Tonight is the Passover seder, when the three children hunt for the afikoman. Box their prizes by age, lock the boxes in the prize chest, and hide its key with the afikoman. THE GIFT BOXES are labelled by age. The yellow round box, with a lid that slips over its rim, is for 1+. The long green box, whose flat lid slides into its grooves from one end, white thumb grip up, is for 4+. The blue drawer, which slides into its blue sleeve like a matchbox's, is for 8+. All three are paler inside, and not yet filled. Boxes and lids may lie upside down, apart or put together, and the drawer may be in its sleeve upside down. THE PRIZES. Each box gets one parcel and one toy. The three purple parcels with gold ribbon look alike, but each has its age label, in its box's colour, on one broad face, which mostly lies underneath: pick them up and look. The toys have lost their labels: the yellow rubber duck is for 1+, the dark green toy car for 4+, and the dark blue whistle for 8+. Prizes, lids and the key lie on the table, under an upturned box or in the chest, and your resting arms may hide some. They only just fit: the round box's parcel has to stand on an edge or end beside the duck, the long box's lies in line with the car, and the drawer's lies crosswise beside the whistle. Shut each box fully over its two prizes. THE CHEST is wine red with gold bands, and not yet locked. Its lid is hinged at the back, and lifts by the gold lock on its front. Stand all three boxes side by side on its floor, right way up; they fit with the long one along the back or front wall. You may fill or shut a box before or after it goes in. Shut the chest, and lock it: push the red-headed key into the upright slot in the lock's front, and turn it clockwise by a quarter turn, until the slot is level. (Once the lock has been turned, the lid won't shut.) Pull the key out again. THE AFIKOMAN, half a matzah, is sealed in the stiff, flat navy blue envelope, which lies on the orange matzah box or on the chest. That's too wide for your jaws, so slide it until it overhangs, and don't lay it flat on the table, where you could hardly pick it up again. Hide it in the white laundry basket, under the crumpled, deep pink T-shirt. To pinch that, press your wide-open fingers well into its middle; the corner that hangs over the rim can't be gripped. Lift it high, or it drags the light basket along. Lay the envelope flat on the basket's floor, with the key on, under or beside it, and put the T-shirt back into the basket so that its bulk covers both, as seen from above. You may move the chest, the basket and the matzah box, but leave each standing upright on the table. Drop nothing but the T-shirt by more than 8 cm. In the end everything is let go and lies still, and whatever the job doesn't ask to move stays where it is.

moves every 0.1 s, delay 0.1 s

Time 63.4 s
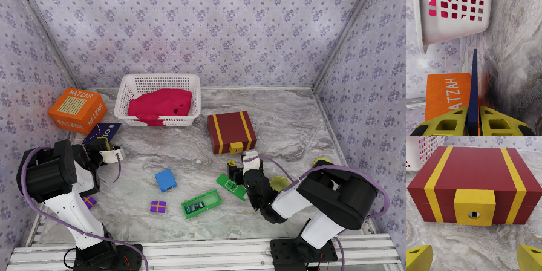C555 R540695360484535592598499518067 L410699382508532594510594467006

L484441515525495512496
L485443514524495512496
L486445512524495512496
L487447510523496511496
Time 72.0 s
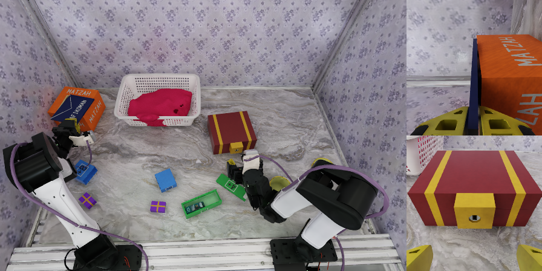C555 R540695360484534593599501517067 L381685396506503600501600497011

L492501505501496499524
L492501505501496499500
L493502504501496499500
L495503502
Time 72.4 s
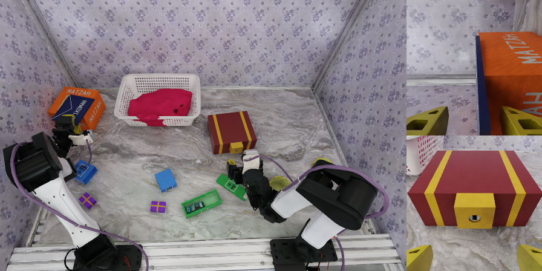C555 R540695360484534593599501517067 L380684397504502600501600498040

L497504501
L498505500
L500504500
L500502500
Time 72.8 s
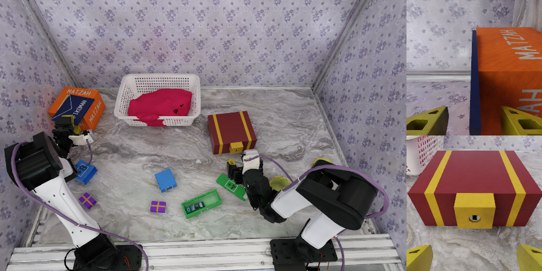C555 R540695360484534593599501517067 L379686397502502600501600498040

hold
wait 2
R496501513501499501500 L504498497
R492501526502497501500 L507498493
R492504535502498501500 L509498490
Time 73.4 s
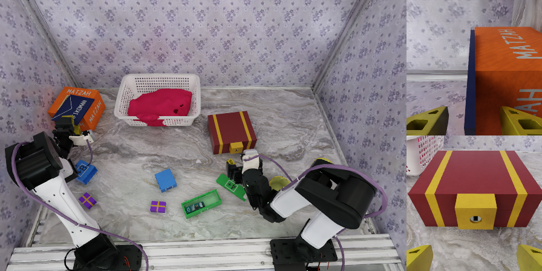C555 R539695361484534593599501517067 L379686397501502600501600498040

R496504538503499501500 L512499486
R498507531502499500500 L512497486
R500511525501500500500 L512492486
R501507515 L512487486503500502500
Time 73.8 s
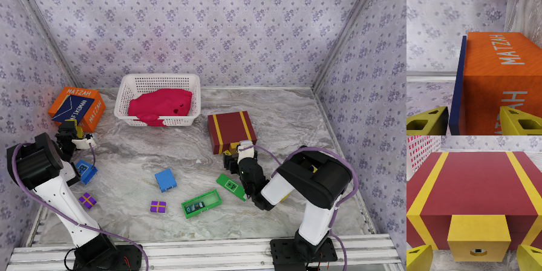C555 R537699372484534593599501516067 L382690394502504600503600496040

R501502508 L512484486503500503500
R502497504 L513483486503501503500
R503497504 L513483486503501502500
R503497504502500500495 L513485486502501502500
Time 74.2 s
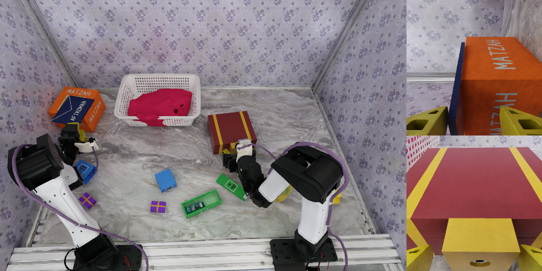C555 R536700374484534592599502517067 L385690391502504600503600496040

R503498504502500500495 L512485486
R503499503502500499495 L509485490502501502500
R502500501501500499495 L506485493503500502500
R501500500500500500495 L505485495503500502500
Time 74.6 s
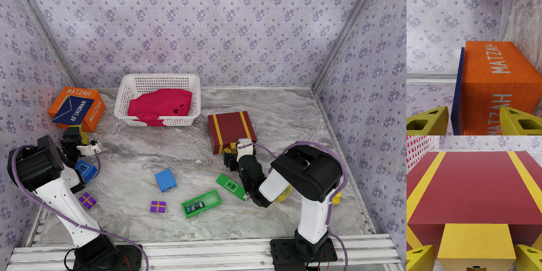C555 R537700375484533593599501517063 L388690389502505600503600495040

R501500500500500500495 L504486495502500502500
R501500500500500500495 L504487495
R500500500500500500495 L503487496
R500501499500500500495 L502488497
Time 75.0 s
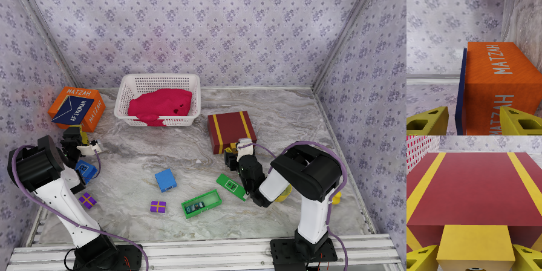C555 R537700375483532593599501517055 L388689388502504600503600496040

R500501499499500500495 L501494498
R500501499499500500495
R500501499499500500495 L501504499
R500501499499500500495 L500503500
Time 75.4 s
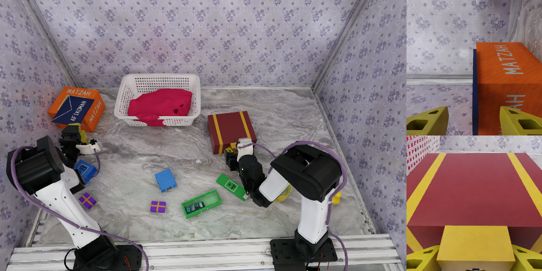C555 R537700375483532593599501517049 L389686387502502600501600498040

R500501499499500500495 L500502500
R500501499499500500495 L500502500
R500501499499500500495 L500502500
R500501499499500500509 L500502500
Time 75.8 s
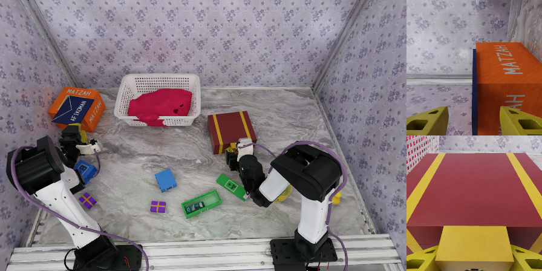C555 R537700375484532593599501517046 L389686387502502600501600498040

L500502500
L500502500
hold
hold
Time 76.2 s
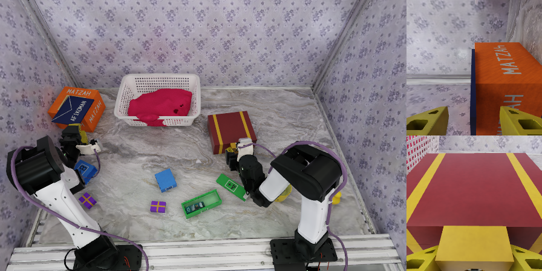C555 R537700375484532593599501517046 L389686387502502600502600497040

hold
hold
R501502497493500497500 L507495488
R503504495487500494500 L514491476
